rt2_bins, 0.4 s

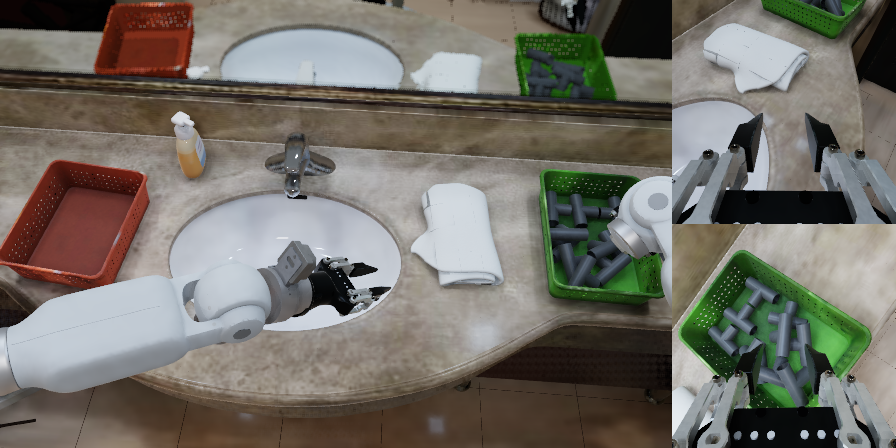R 648 -482 156, 47 -31 -83, -78 -59 -22, 46. L 515 -48 166, 47 -67 -57, -82 -58 0, 40. Camera 63 -14 1001, 55 5 -83, 8 -100 0

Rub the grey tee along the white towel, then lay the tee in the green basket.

1 128 128 128 128 128 128 140 128 128 128 128 128 128 154
